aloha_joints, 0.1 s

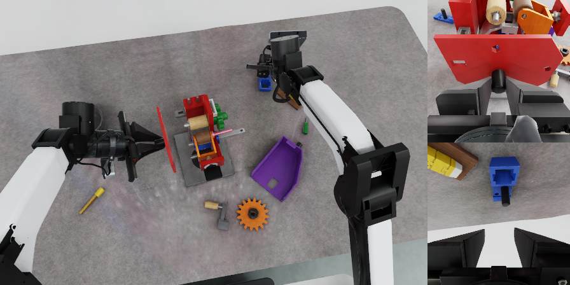R joints 7 141 121 -23 13 16, 645 -254 98, 74 -14 -66, 22 97 5, 38. L joints -9 119 93 -41 56 -119, 434 87 137, 8 -86 -50, -99 -12 4, 18. Camera 162 1 748, 38 -6 -92, -16 -99 0
[-0.152, 2.073, 1.624, -0.714, 0.979, -2.070, 0.19, 0.125, 2.458, 2.108, -0.406, 0.231, 0.274, 0.42]

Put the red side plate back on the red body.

[-0.176, 2.079, 1.626, -0.661, 0.969, -2.089, 0.00, 0.125, 2.458, 2.108, -0.406, 0.231, 0.274, 0.41]
